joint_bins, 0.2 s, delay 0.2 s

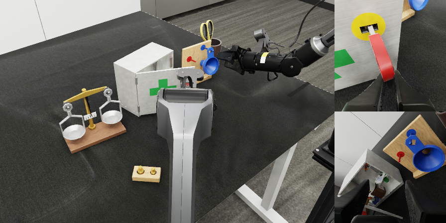R joints 13 86 -30 -3 -40 50, 408 -252 178, 95 20 -26, -6 -67 -74, 53. L joints -41 128 -83 1 -6 1, 416 -101 77, 56 -59 -58, -73 -69 0, 11. Camera -143 470 685, 59 -50 -64, -65 -76 -1

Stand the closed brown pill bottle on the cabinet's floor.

128 128 128 128 128 128 126 129 142 99 141 144 113 12
